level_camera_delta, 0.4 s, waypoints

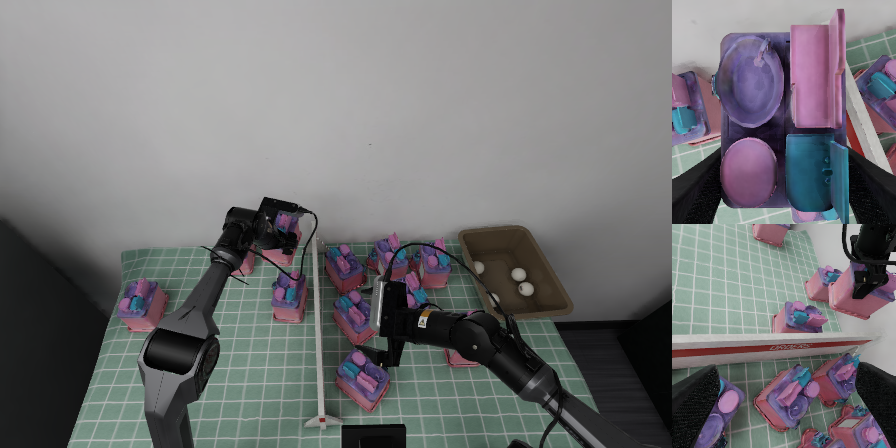R 54 631 306, -68 60 41, 14 -45 88, 99. L -159 703 550, 7 88 47, 97 5 -25, 77. Camera 919, 0 75 66, 100 1 0

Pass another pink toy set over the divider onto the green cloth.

R489481513509485495501 L556466392518581525483
